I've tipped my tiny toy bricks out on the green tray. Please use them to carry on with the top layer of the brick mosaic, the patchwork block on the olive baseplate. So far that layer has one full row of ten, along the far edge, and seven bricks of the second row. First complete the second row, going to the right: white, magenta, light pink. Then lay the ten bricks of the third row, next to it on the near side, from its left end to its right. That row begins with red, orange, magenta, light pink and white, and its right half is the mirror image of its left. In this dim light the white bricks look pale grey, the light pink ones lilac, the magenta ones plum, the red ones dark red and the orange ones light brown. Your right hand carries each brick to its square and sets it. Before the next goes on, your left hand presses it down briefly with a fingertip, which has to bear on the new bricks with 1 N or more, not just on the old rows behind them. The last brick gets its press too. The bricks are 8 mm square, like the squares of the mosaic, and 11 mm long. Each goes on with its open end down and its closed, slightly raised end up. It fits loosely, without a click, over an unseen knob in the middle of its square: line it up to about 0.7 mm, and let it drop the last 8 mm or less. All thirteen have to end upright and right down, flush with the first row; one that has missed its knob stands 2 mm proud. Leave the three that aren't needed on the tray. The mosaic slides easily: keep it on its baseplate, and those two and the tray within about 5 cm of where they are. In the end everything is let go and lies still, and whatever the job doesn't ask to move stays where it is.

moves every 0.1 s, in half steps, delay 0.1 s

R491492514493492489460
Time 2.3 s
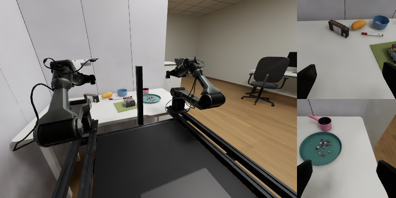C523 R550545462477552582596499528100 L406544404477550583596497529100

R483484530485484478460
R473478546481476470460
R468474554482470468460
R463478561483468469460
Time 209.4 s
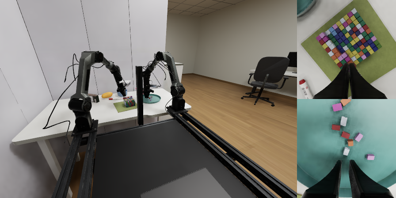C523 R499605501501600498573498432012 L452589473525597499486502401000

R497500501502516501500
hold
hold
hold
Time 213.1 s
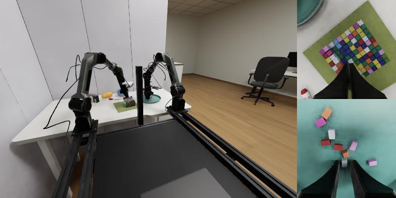C523 R502609503501600498560498420014 L457592474525597500486504401000

L472454490498494499500
L446448485500488500500
L428446487503482499500
R500488500 L417454488502478501500
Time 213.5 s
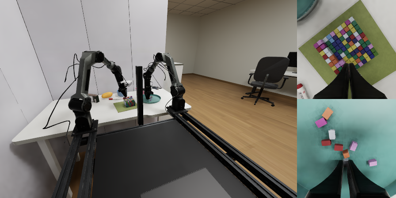C523 R502609503501600498561498420006 L455589471525597498487501401000

R500474500500500500507 L414462486502476501500
R500464500 L414466485502476501500
R495466496502490501500 L410468483502474501500
R492476493502480501500 L410470483502474501500
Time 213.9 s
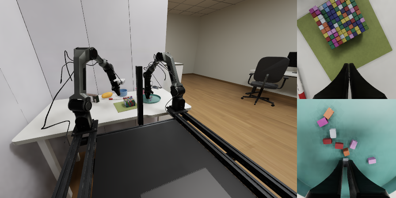C523 R502607503500600498561498420006 L440584467526597500502499400000

R487484489500472500500 L410472483502474501500
R491488488501450498500 L410476483502472501500
R493490491501430498500 L410476483502472501500
R496490492501418498500 L410478483502472501500
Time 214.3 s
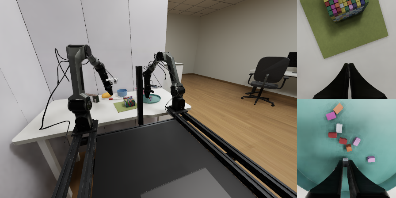C523 R500606502500600499574499432006 L425582463526597502517498402000

R499490496501416498500 L416478485502472501500
R499490496501424498500 L424480486501476503500
R499490496501434498500 L434480487503480503500
R499492496501446498500 L445480489503482503500
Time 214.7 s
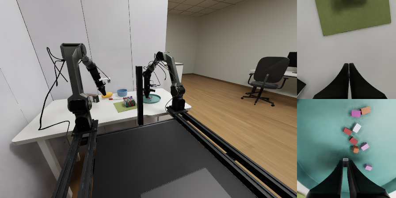C523 R500606502500600498595500469006 L412581460526596505532497405000

R499492496501456498500 L454482492503484503500
R499490496501468498500 L465482496503490503500
R499490497501440498500 L477484500503494503500
R499490497501406498500 L484484503
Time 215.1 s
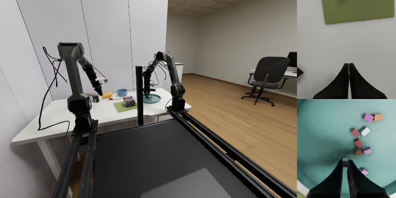C523 R500606502500600498600500493006 L407581458525596507539497408000

R499490497501378498500 L489484502
R499490497501370498500 L489484502
R499498496501410498500 L489484502
R501504496501452498500 L489484502
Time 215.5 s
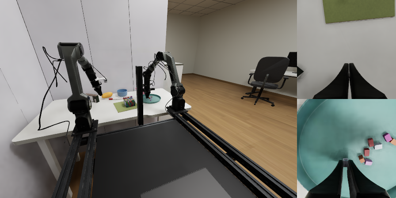C523 R500606501501600498586501552006 L406581458525597507539497408000

R501510498501484498500 L490486503
R501512498500494500500 L494490504
R498516499 L495492507
R497512501 L498496506
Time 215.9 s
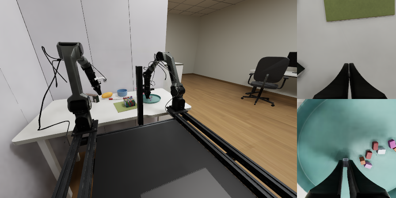C523 R500607500501600497578501562006 L405579458524597508540498408000

R497510501 L499498504
R497508501
R497506501
R498504499
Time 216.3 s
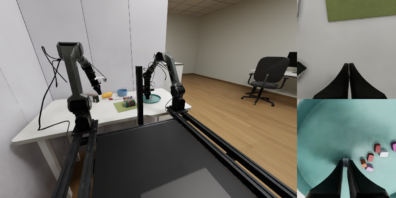C523 R500609500501600497578501563006 L405579458524597508540498408000

R498504499
hold
hold
hold
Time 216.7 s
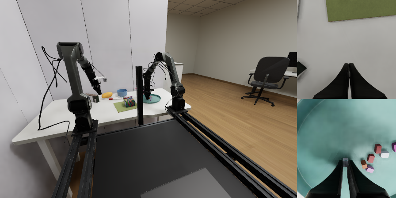C523 R500609500501600497578501563006 L405579458524597509540498408000

hold
R499500502501500498514
R499500502501500498508
hold
R497496501
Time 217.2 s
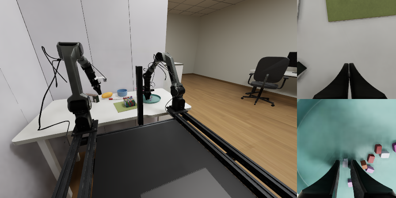C523 R500610500502600497578501563016 L405579458524597509540498408000

R497496501
R497496501
R497496501
R498496499511500512500
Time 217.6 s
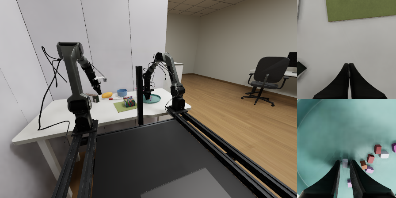C523 R500610500502600497578500563015 L405579458524597509540498408000

R499496497522500523500
R500494500530500530500
R499490502533502533500
R498490506535502534500
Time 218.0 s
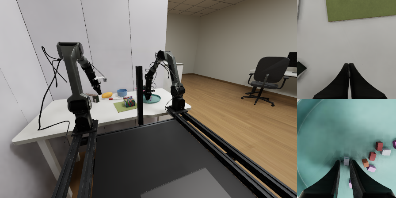C523 R500610499492599507577501563015 L405579458524597509540498408000

R498488506537502534500
R499490508539502533500
R501488509539502533500
R501488509540502531500
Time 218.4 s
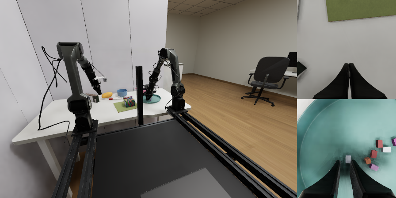C523 R500609498475593526577503564015 L405579458524597509540498408000

R501488509540504531500
R501488509542504530500
R501490509543502528500
R504494508530502517500
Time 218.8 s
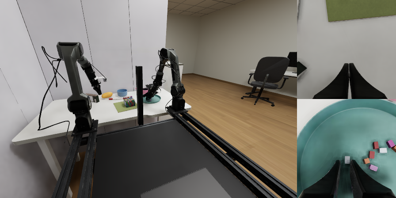C523 R500608499460580545577503564015 L405579458524597509540498408000

R502494505516500508500
R503496503508500503500
R506500500
R507502498
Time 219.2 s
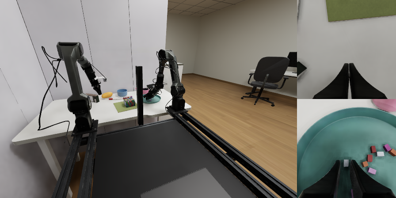C523 R500608500456573552577502564015 L405579458524597509540498408000

R509502499
R506502500
R504500501
hold
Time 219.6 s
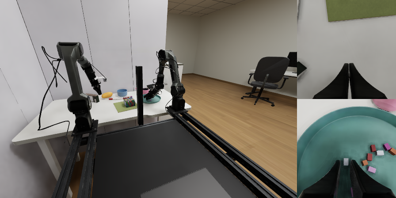C523 R500608499456573552577501564015 L405579458524597509540498408000

hold
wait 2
R501502498
R499504497
R499506497
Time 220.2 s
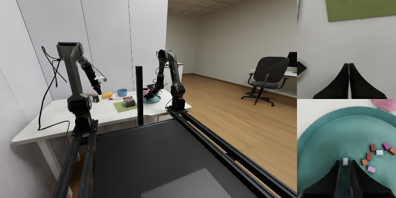C523 R500608499456573552577501564015 L405579458524597509540498408000

R501506498
R501508498
R498508499
R498506499
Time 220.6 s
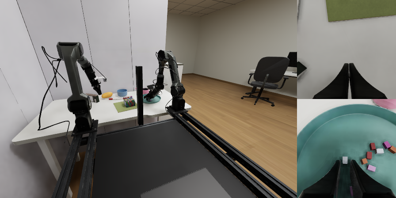C523 R501609499456573553577501563015 L405579458524597509540498408000

hold
hold
hold
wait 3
R501502498498500499492
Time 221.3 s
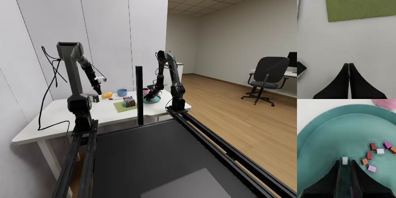C523 R500609499456572553577501563015 L405579458524597509540498408000

R501502498498500499492
hold
hold
hold
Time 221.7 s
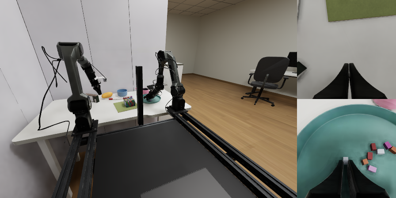C523 R500609499456572553577501564006 L405579458524597509540498408000

hold
R503502499500500500507
hold
R501476498
R501452498
R488418487489498507500
R475392481482494515500
R448396460483484507500
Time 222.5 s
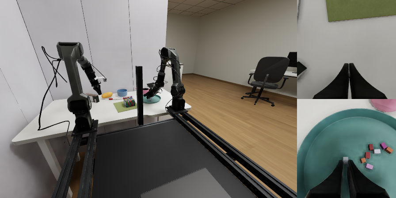C523 R501604498456575550577502564006 L405579458524597509540498408000

R432408446487474495500
R427432442497470484500
R429448443503472480500
R441462456509478482500
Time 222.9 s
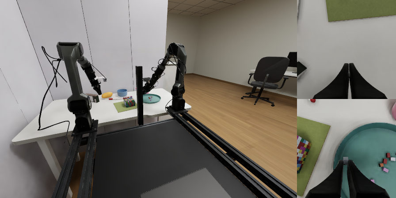C523 R490590489453581535568508573006 L405579458524597509540498408000

R441470458515482482500
R436472458521482482500
R443476469518486485500
R442486467522486485500
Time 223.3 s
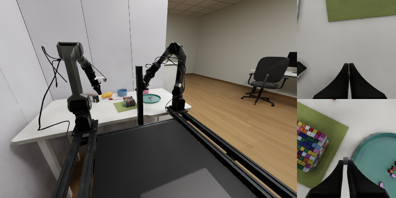C523 R482587482459584535560496580006 L405579458524597509540498408000

R437492463528486482500
R451492472523490489500
R452492479527492490500
R454494481528494493500
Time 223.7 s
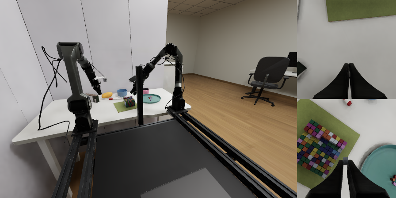C523 R472586475464583543551479583006 L405579458524597509540498408000

R457494483527496495500
R459496485529496497500
R463496491528498499500
R467496492525498500500
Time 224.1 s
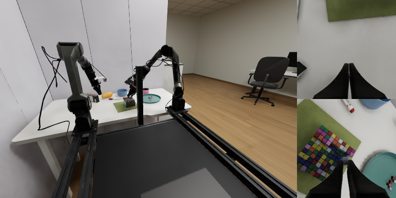C523 R466588472468577554547464580006 L405579458524597509540498408000

R472494494521498501500
R480492497514498503500
R485490499524466475500
R489490500536434445500
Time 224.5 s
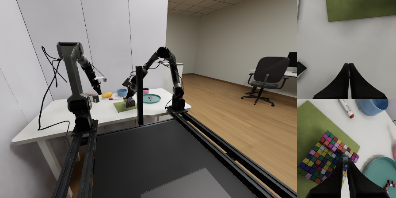C523 R463589471468572562544454577006 L405579458524597509540498408000

R490490499547408421500
R490490499550400412500
R492490499553398411500
R492490499553398411500
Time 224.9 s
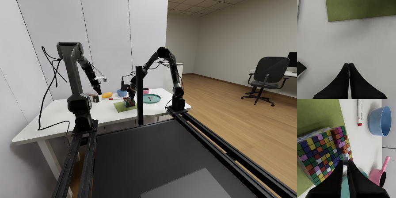C523 R463589471468571562493432573006 L405579458524597509540498408000

R492492499551400410500
R492492497551398410500
R492492497551398410500
R494492498551400410500
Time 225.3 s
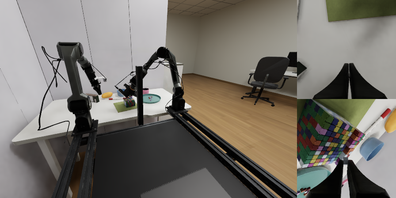C523 R463589471468570563426440529006 L405579458524597509540498408000

R494492498551400410500
R494492498551400410500
R489496500534432440500
R485500501517464470500
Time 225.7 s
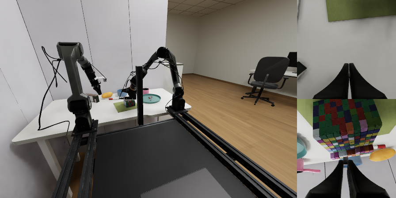C523 R464589472468570564408491463006 L405579458524597509540498408000

R482504502505488491500
R482504504
R486502504
R489498502
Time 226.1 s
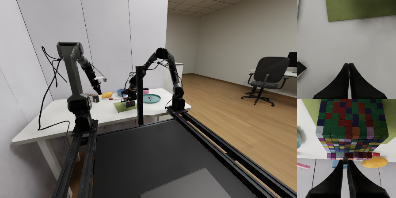C523 R462590472468570564411501454006 L405579458524597509540498408000

R491494501
R491494501
R491494501
R491494501
R494494500
R496496501
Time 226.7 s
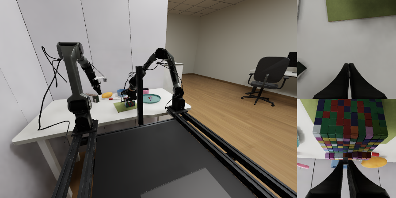C523 R462590472468569564411501454006 L405579458524597509540498408000

R496498499
hold
hold
hold
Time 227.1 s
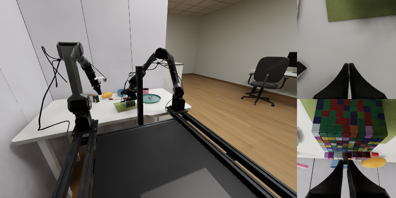C523 R461590472467569564412501453006 L405579458524597509540498408000

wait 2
R500504500
R500510500
R497514501
R497520503
R499520504
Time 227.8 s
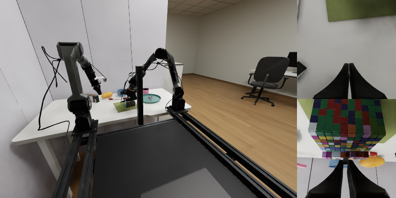C523 R460590472466569564412501452006 L405579458524597509540498408000

R496514505
R497508503
R499506502
R502508501
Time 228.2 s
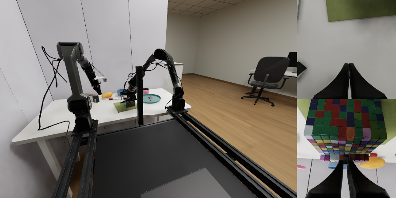C523 R460592473466569564412501452006 L405579458524597509540498408000

R502508501
R502508501
R502508501
R503508499
R503504499
hold
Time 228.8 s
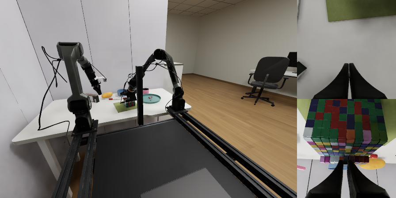C523 R460592473466569564412501452006 L405579458524597509540498408000

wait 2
R500500500
R499500502
R497498503
R495498502
R497498503
hold
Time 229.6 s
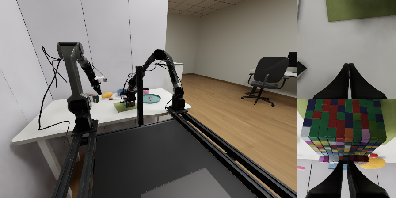C523 R459592473466569564412501453006 L405579458524597509540498408000

hold
hold
hold
R498500499
R498500499
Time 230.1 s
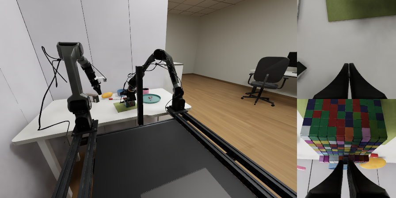C523 R459592473467569564412501453006 L405579458524597509540498408000

hold
hold
hold
hold
R500500500500500500514
